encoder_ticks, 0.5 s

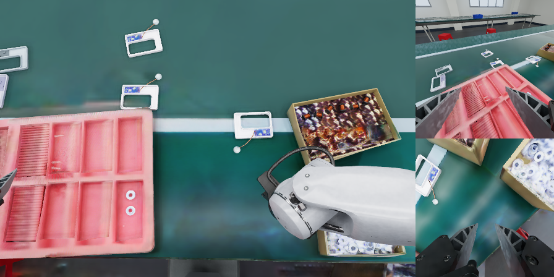R joints -14 -26 -23 -139 160 -41 -66, 205 -161 92, 5 -2 -100, -77 -63 -3, 31. L joints 12 41 25 -121 -61 -4 -27, 262 386 196, 75 -35 -56, -41 -91 1, 83. Camera 119 -15 831, 30 0 -95, 1 -100 0
1884,1752,1782,464,3868,1582,1293,31,2183,2518,2338,670,1359,2005,1737,83

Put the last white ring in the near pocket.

1889,2071,1806,532,3975,1736,1353,33,2183,2518,2338,670,1359,2005,1737,83
